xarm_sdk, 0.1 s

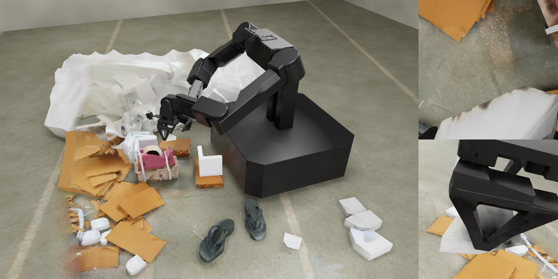R 457 -41 319, 62 78 -4, 76 -59 26, 93. L 510 29 316, 15 15 -98, -54 -82 -21, 63. Camera 810 1493 1309, -27 -78 -56, -94 33 0
right.set_servo_cartesian([457.0, -40.7, 318.7, 98.4, -74.8, 133.4])
right.set_gripper_position(793)
left.set_servo_cartesian([510.2, 28.9, 315.9, -168.1, -2.4, -33.9])
left.set_gripper_position(531)

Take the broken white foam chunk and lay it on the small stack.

right.set_servo_cartesian([456.9, -40.4, 318.6, 98.2, -74.7, 133.5])
right.set_gripper_position(800)
left.set_servo_cartesian([510.5, 27.8, 318.0, -168.1, -2.4, -34.2])
left.set_gripper_position(498)
